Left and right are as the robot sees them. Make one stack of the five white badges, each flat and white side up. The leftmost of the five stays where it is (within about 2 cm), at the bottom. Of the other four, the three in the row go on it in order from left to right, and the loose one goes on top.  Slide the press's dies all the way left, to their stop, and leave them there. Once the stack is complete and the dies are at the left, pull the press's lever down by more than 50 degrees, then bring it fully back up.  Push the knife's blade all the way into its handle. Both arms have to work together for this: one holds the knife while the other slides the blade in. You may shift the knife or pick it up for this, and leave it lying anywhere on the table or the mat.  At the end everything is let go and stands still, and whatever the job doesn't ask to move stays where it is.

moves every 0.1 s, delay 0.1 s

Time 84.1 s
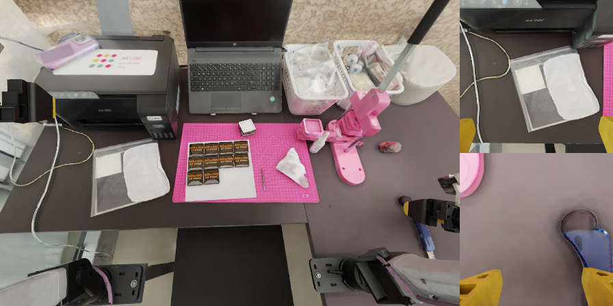C562 R631626276485590542598520491059 L411562306497588547600501504094

R534495485499502479500
R534495485499502480500
R534496485499503480500
R533496485499503480500
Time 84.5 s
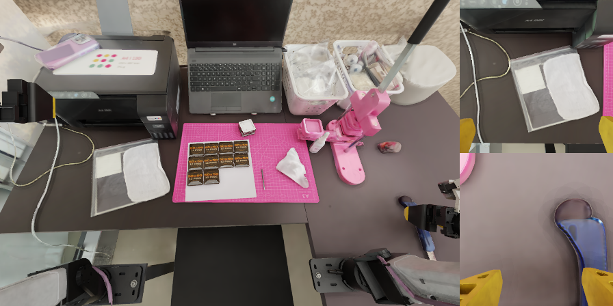C562 R631628273488590542598517491059 L411562306497588547600501504094

R533494487498503481500
R533492489498502481500
R533491491498502482500
R533490491498502482500
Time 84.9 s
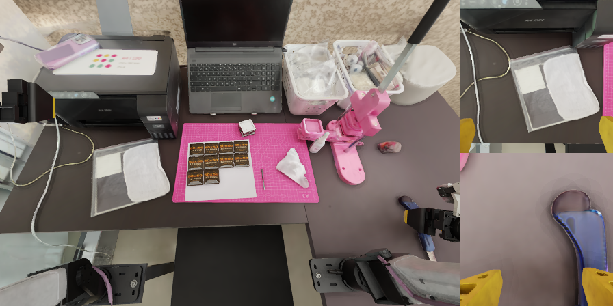C562 R632629272490590542598515491059 L411562306497588547600501504094

R532490491499503483500
R532490491498503483500
R529491494499503485500
R522494497499501488500
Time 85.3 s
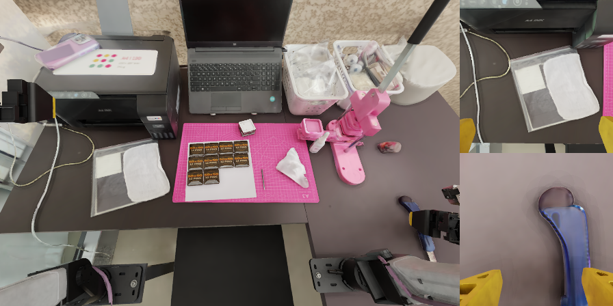C562 R635627270496591541599509490059 L411562306497588547600501504094

R516497499500501492500
R510498500500500495500
R506498501
R502498501
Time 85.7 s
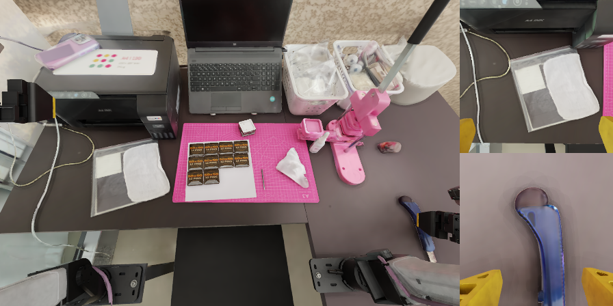C562 R639627269504591541599500489059 L411562306497588547600501504094

R501498501
R500498501
hold
hold
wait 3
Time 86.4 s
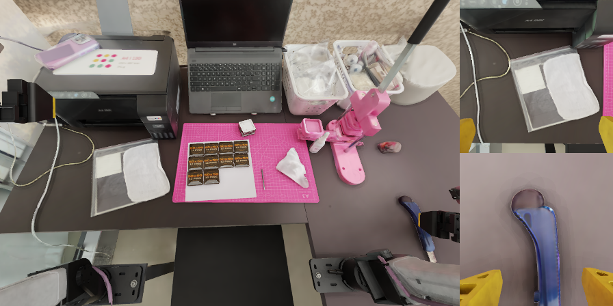C562 R640626269505591541599499489059 L411562306497588547600501504094

R498500501
R498500501
hold
R501509502
R503517503501499501500
R503518503
R500523504
R498523504
R496524504
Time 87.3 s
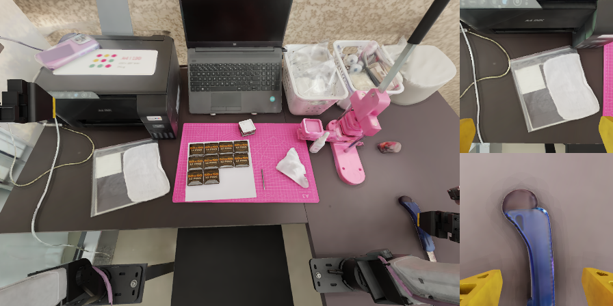C562 R642629270506591541599498489059 L411562306497588547600501504094

R496521504
R495519504
R495518503
R494519502
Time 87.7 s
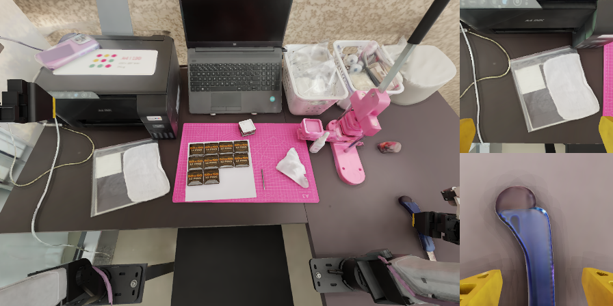C562 R642633270506591541599498490059 L411562306497588547600501504094

R494520502500499503500
R494519502500499503500
R494515502
R493513501
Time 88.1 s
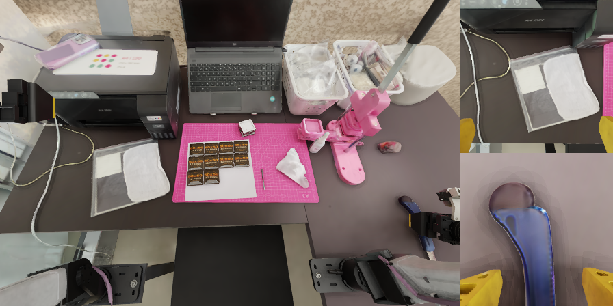C562 R643635271506591541599498490059 L411562306497588547600501504094

R493511501
R492511501500499503500
R491511501500499503500
R491511501500499503500
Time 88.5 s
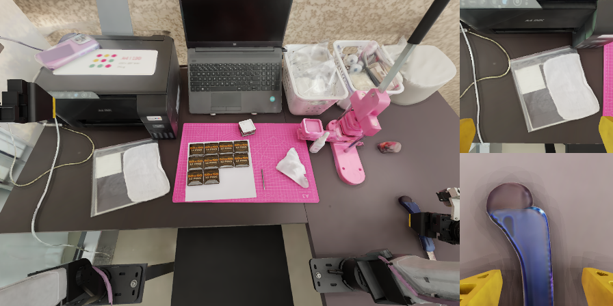C562 R643636271507591541599497490059 L411562306497588547600501504094

R493509501500499503500
R496505501
R499502501
hold
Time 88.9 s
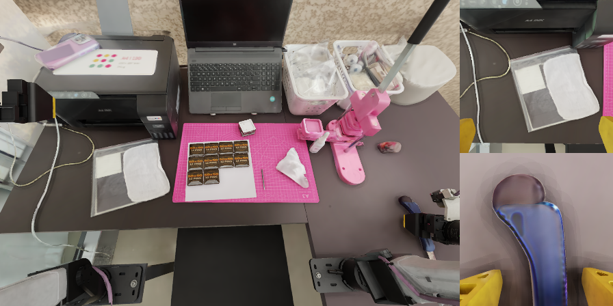C562 R641638271504591541600500491059 L411562306497588547600501504094

hold
hold
hold
R499500500500500500460
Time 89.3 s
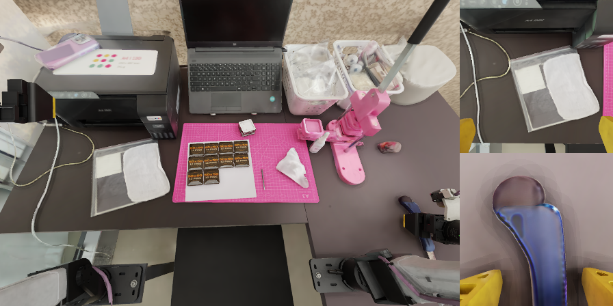C562 R641638271504591541600500491059 L411562306497588547600501504094

R499500500500500500460
R500500500500500500460
R499500499499501501465
R499500499499501501465
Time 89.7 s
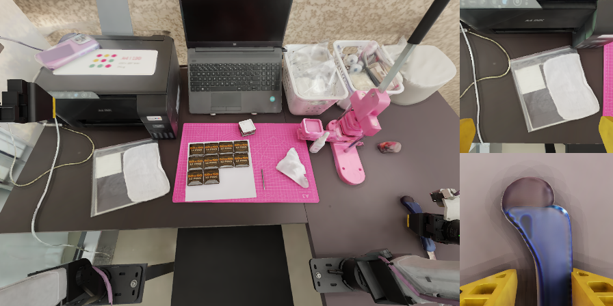C562 R641638271504591542600500491036 L411562306497588547600501504094

R499500499499501501465
R501485499 L508501498501502499500
R503470500 L516502496502504498500
R504464500 L517503495503504497500
R504455500 L527502493506506496491
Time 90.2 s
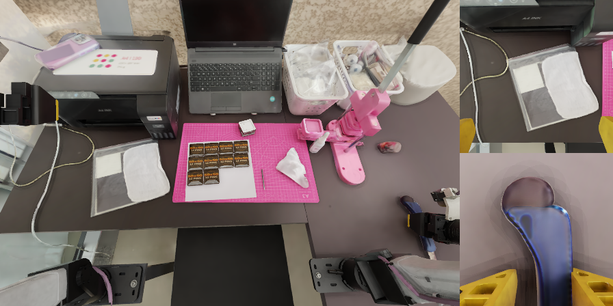C562 R640636271502591541600502491036 L413563305498589546600501502094

R497452498 L533501493508507494491
R494463497 L529500495507506495495
R487466504497503500490 L531499496507506494494
R479469511494505501490 L534501496508506493494
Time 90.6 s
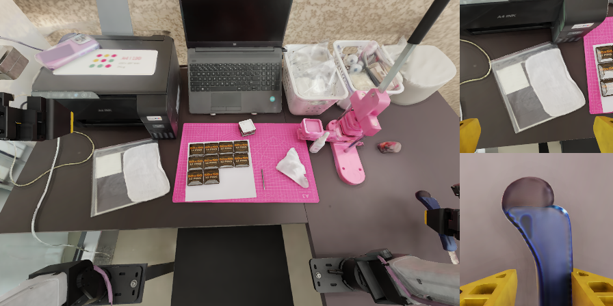C562 R640624271503591542600500492036 L422564302505586550600498495085

R474468517493507501490 L541504494508508492492
R476466517492509500490 L543503492509508491495
R479469515492512500490 L543500494510508491492
R479471514492513500490 L543501495510507491494
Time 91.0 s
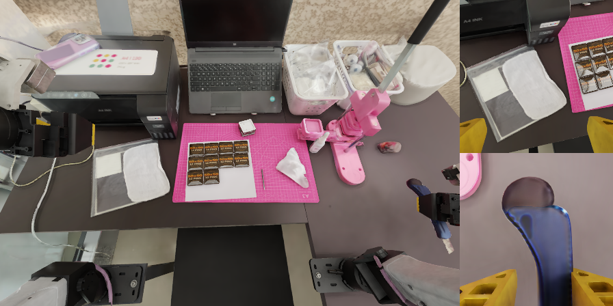C562 R630616279501593537600502493036 L434566298515583554598493484075

R478473514492514500490 L543501496509507491491
R477473514492514499490 L541501496509506491494
R477474514493514498490 L540500497510505491492
R476476513494514498490 L539500497510505491494
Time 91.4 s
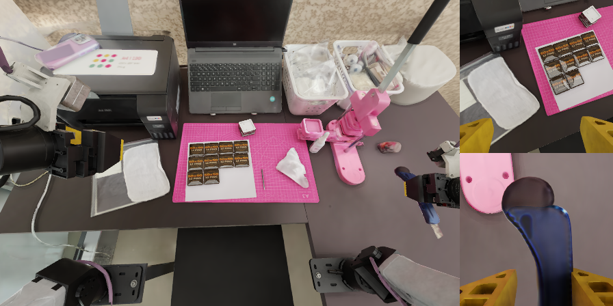C562 R620610285500596529599503488036 L449569294529578556594486470065

R476477513495513497490 L539499497510504491491
R476478514496513497490 L539498499511504491494
R475479515498512496490 L540498499511504491492
R475480515499512496490 L540497499511504491494
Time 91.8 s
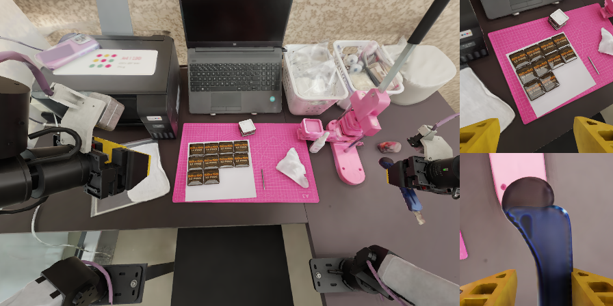C562 R608606291500598522599504484036 L463572289540572557589482459055

R475481515500512496490 L540496499511504490492
R475481516501512496490 L540495500511504490494
R475482518501511496490 L540495500511504489492
R475484518501511496490 L542494499511504489494
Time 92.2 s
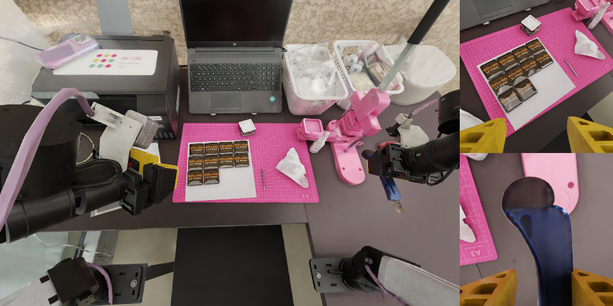C562 R595604295501598519598503482036 L476574285551565556583480448045

R475486519501511496490 L543495499511504489492
R475487519501511496490 L544496498511505489494
R474486520501511496490 L544496499511505489492
R473486522502511497490 L544494498510505488494
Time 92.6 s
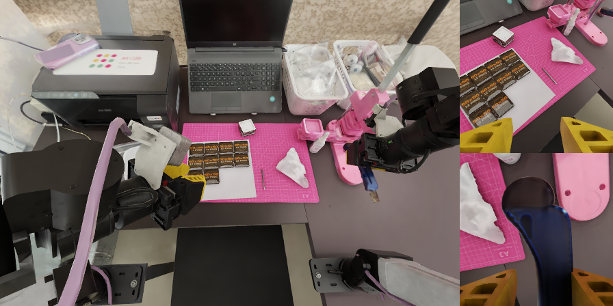C562 R583602300501599516598502480036 L489577282560558555576479439035

R473489522502510497490 L545493498510505488491
R474493522502510497490 L545492497510506487494
R480496520502509497490 L545493496510506487492
R486498518503509497490 L545493495511507487494
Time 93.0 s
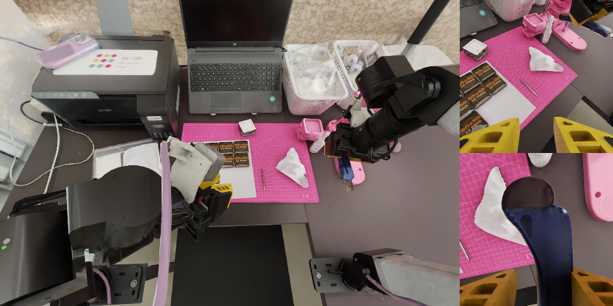C562 R571601305502599513597501477036 L502579279569550553569478431025

R496496514505508497490 L546492494511507488491
R502493513506507497490 L546491493511508488494
R505491513507505497490 L546490493511508487492
R506491513506504497490 L545491492511509487495
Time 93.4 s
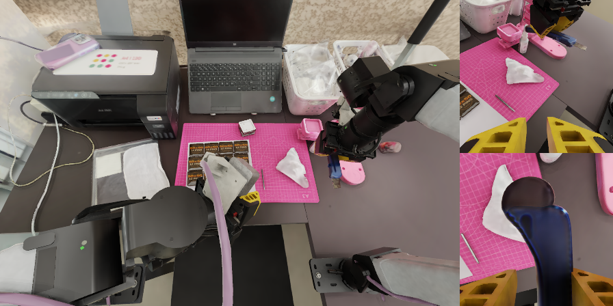C562 R568603305502599511596501473036 L516582276577541549560478423014

R505491512506503497490 L546492492511509487494
R505491512506503497490 L546492492511510487500
R505492511505502497490 L547492493511511487491
R503495507504502498490 L548490493511512486494
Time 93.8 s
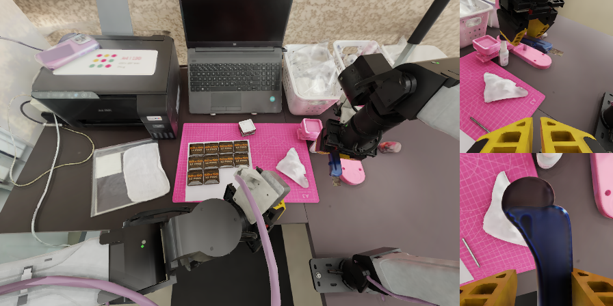C562 R568602307504599513596500471036 L529586274583533545552481417003

R502497504 L549487494510510486500
L550484495510509486500
L549484497509508487500
L545486499508507488500
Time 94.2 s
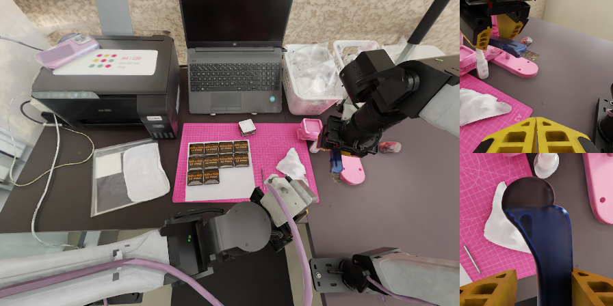C562 R569601308506599515595499470036 L542590273588526539544483412000

L534488499506506490500
L528489499505505492500
L524490498505505493500
L523491499504504493500
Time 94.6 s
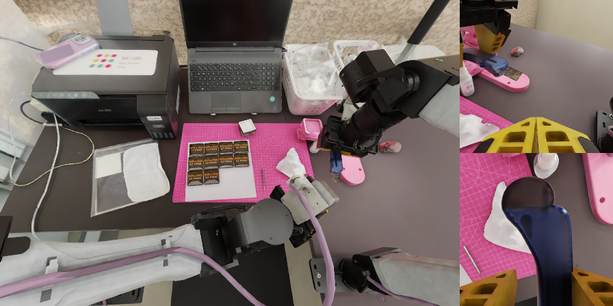C562 R569601308506599515595499470036 L552591274591520536539485409000

L520495499504504494500
L517496499503504495500
L513494499503503495500
L512492500503503495500
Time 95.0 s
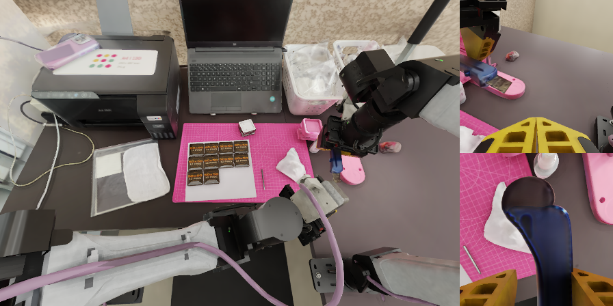C562 R569601308506599515595499470036 L557592274592518534537485408000

L512492500503502495500
L514494501503502496500
L514496501503502496500
L511496501503502497500
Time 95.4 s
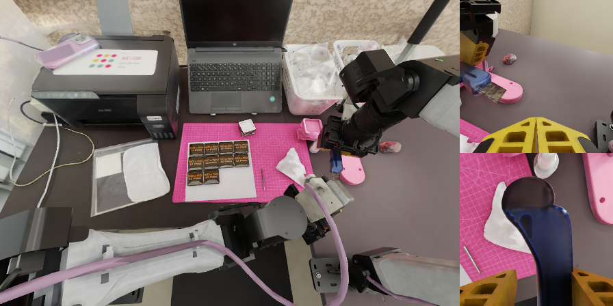C562 R569601308506599515595499470036 L559592274593516533536485408000

L508495500503502497500
L505494499503502497500
L505493499502502496500
L505493499502501496500
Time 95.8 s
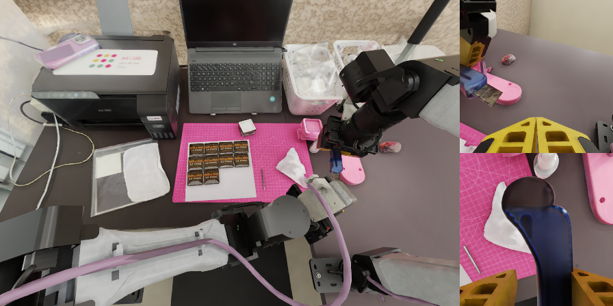C562 R569601308506599515595499470036 L561592274593516533535486407000

L505494499502501497500
L504495500502501497500
L503496500
L501498500
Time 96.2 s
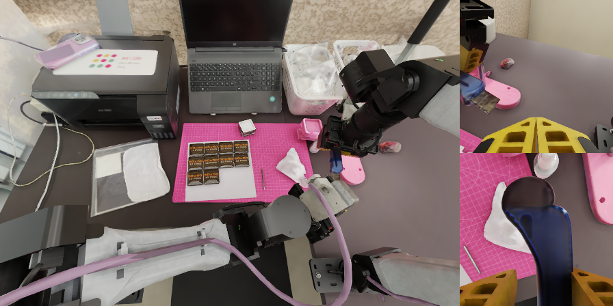C562 R569601308506599515595499470036 L562591274594513532534486407000

hold
hold
hold
hold
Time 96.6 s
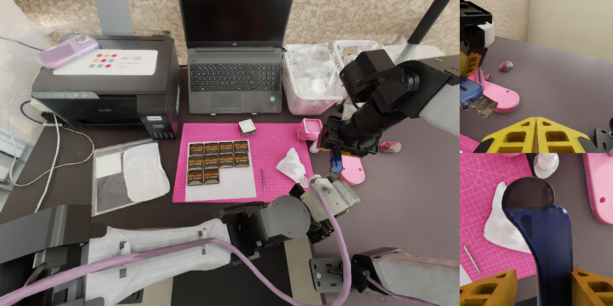C562 R569601308506599515595499470036 L562591274594512532533487407000

hold
L503500506499501501500
L506499511499503500500
L508501516499503500500
L507506522
L506511522499501503500
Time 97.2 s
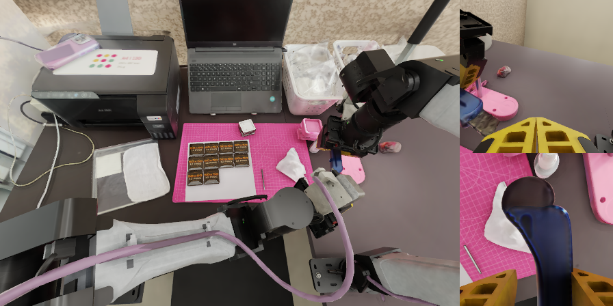C562 R569601308506599515595499470036 L564589277595510530531486406000

L507512519499501503500
L504510513499501503500
R501501497 L503510515499500503500
R500501496 L501510517499499503500
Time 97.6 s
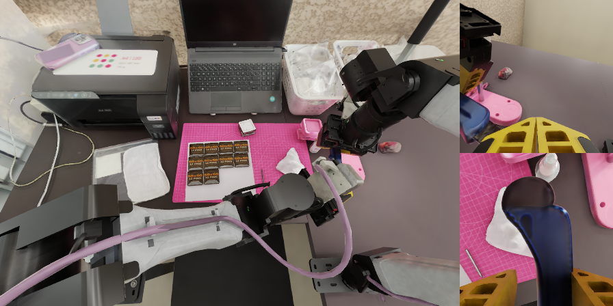C562 R569600310506598518595499470036 L567590281596509527528486405000

R500501496 L502511518499498503500
R500501496 L501511517499498503500
R500501496 L500511517499498503500
R500501496 L499511518499497504500
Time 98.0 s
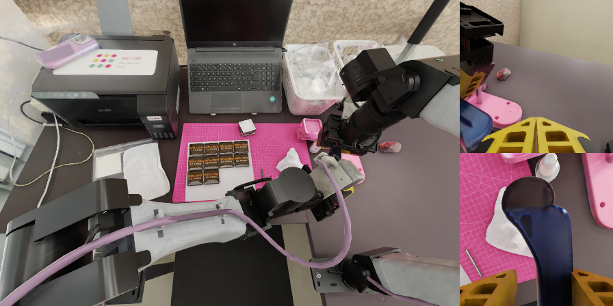C562 R569600310506598518595499470036 L568591283596509525526485405000

R500501497 L498511520499496504500
R501501497 L498511520499496504500
R501501497 L496511519499496504500
R501501497 L495510517499495504500
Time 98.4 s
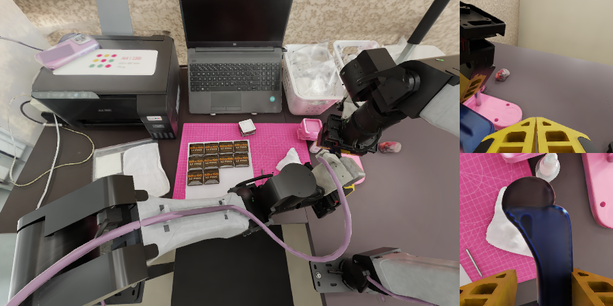C562 R569600310506598518595499470036 L570591285597509524525485404000

R501501497 L495510516499495504500
R501501497 L495510516499495503500
R501501498 L495510515499495503500
L494510516499495503500
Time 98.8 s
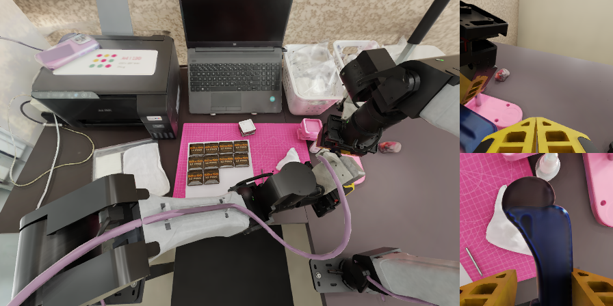C562 R569600309506598517595500470036 L570591285597509523524486404000

L495510515499495503500
L495509513499495503500
R501501498 L495509512499495503500
R501501497 L496509510499496503500
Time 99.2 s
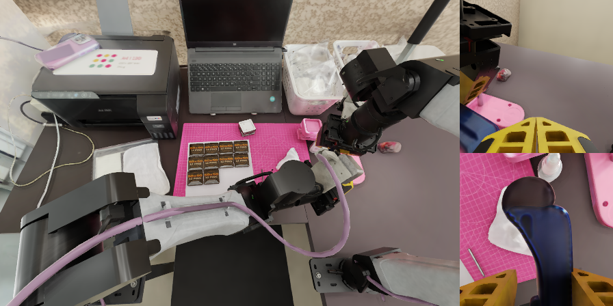C562 R569600310505598518595501469036 L570591286597509524525486404000

R501501496 L496509510499496503500
R502501495 L496508509499496503500
R502501495 L497508508499496503500
R502501495497499499490 L497507507499496503500
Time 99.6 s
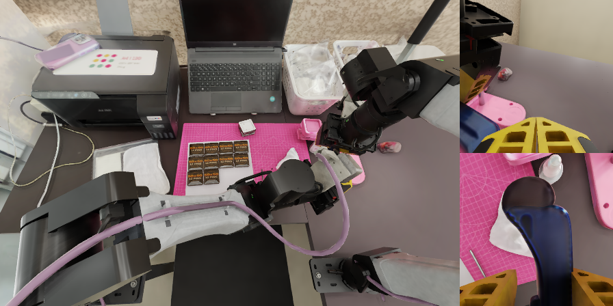C562 R568600310505598519595501469036 L569592286597510524525486404000

R501501494497499499490 L497506507499497502500
R501501494497499499490 L497505506500497502500
R501501494497499500490 L498504506500497501500
R501501494497499500490 L498504506500497501500
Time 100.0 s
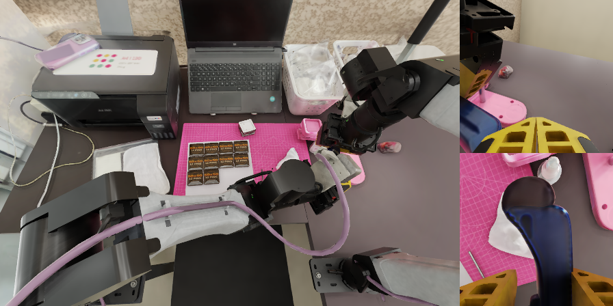C562 R569600311506598519595500469036 L569593287596511525526486405000

R500501494497499500490 L498503506
R500501494497499499490 L498503506
R501501495 L498503506
R501501495 L498503506499497501500
R501501495 L498503506
R501501495 L498503506
R501501495 L498503506
R501501495 L498503506
R501501495 L492499494
R501501495 L487495482
R501501495 L475491479498495502514
R499501497 L468479477497494501511
R505502503504501502490 L466463477497496498521
R510503516512502502490 L470446469497501494512
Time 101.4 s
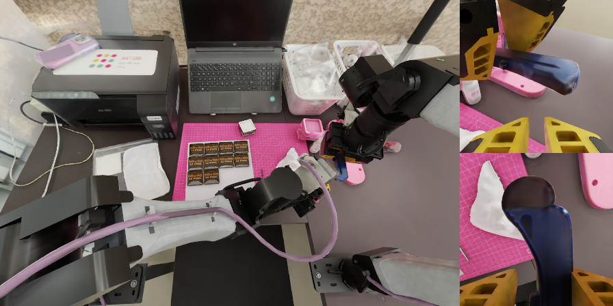C562 R570601303508599506596494471036 L559601289589525538542487410014

R521507516515502501490 L473442466497503492520
R530508516517503501490 L473448466496504493513
R534510517519502500490 L472457467495505494519
R536510519520501499490 L471463467494505496513
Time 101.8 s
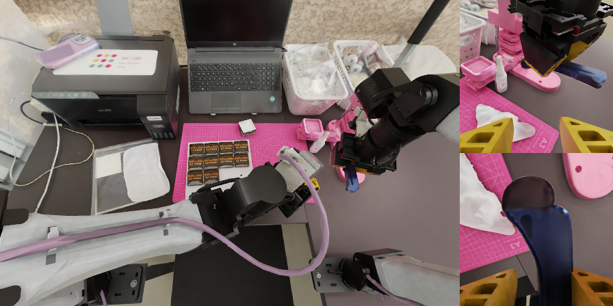C562 R578604297508600505595494469036 L546592289584527547552487415038

R536510521521500498490 L472464468493505496520
R538510523521500498490 L473463467493505495513
R540511525521500497490 L481466467494507494512
R541511526521500496490 L488472468495508494506
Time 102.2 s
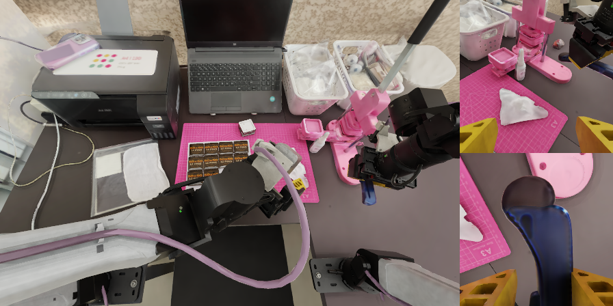C562 R589609291508599509593496465036 L533586289578533553559485421061

R543512527521499495490 L499478469496510494500
R544512529521499494490 L506482469497511493500
R546513531522499493490 L510480469497512492500
R548514533522498492490 L512477469498513490500
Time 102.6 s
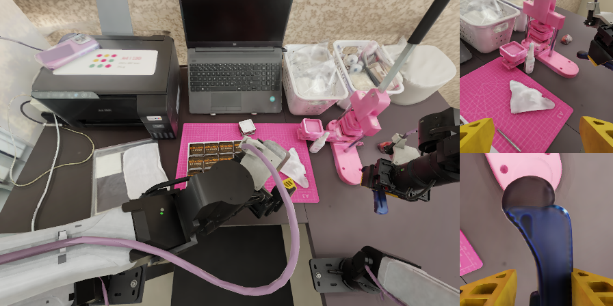C562 R600615288507599512592498461036 L528586289575537555563485424065

R550516535521498491490 L514474469499513489500
R551517536521498491490 L514472469499514488500
R552519537520499490490 L514474472499513489500
R553519537520499489490 L513480476499512491500
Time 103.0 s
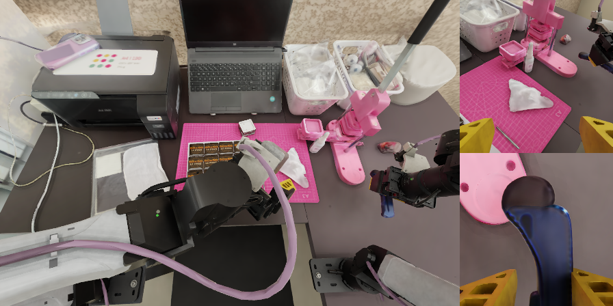C562 R610623287507598518591501460036 L528583287577535554562483423065

R552517538520500488490 L511489483499509494500
R550514537520500488490 L507497490499506497500
R546510535519500488490 L504501494500503499500
R539508532518500488490 L502502497
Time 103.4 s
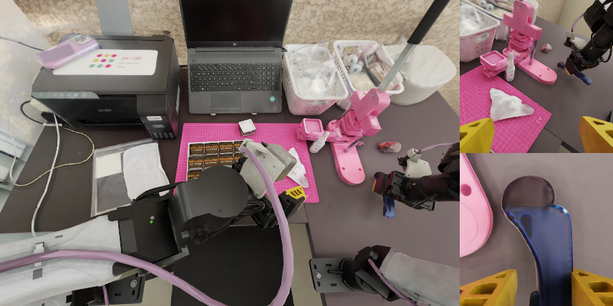C562 R619631289508597523591503458036 L530579282583530547554479419065

R533507530516500488490 L501502499
R528506527514500489490 L500502501
R527504526513500490490 L499502502
R526501525513501490490 L499502502
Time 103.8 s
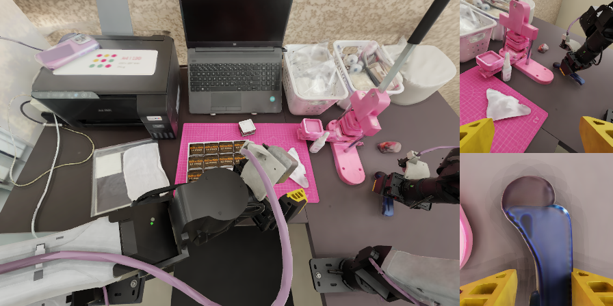C562 R623635291509596527591503459036 L531579281584530546553478418065

R524501524513501490490 L499502502
R522503522512501490490 L499502502
R521504521512501491490 L499502502
R521504520511502491490 L500502502
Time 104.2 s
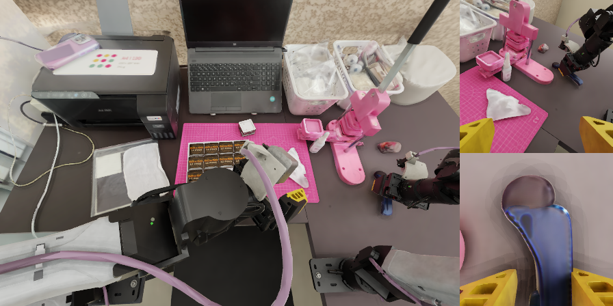C562 R624637293510595529592503460036 L531579281584530546553478418065

R519503518510502492519 L500502501
R518502516509502492519
R517501515508502493517
R519499516509502492500
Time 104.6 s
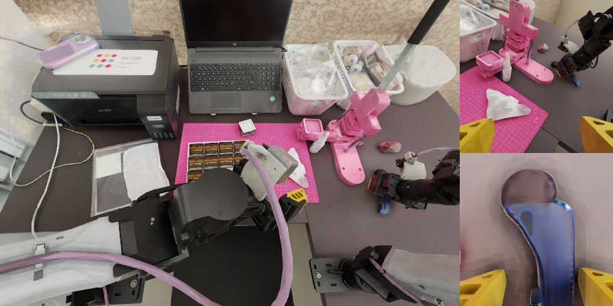C562 R624638293510595531592503460053 L531579281584530546553478418065

R518499516509502492500
R518499516509502492500
R518498516508502493500
R516498514507502494500
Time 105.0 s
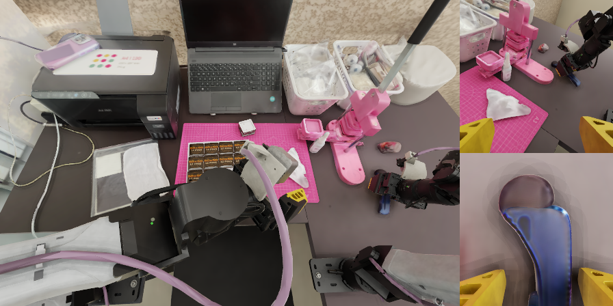C562 R625638294512594532592502460053 L531579281584530546553478418065

R513498513506502494500
R512498512506501495500
R511498510505501495500
R508498508504501496500
